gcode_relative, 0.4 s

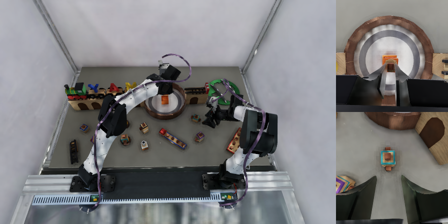R 322 -254 51, 38 76 -53, 90 -44 1, 51. L 474 -35 115, 71 -1 -70, 4 -100 5, 13. Camera -184 -23 902, 54 -2 -84, -2 -100 2

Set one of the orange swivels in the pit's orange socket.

T1 G91 G1 X-0.4 Y2.9 Z-1.1 A0.2 B0.8 C0.1 S51.5
T2 G91 G1 X-1.7 Y-3.7 Z-12.1 A-0.2 B-0.2 C-0.2 S0.0
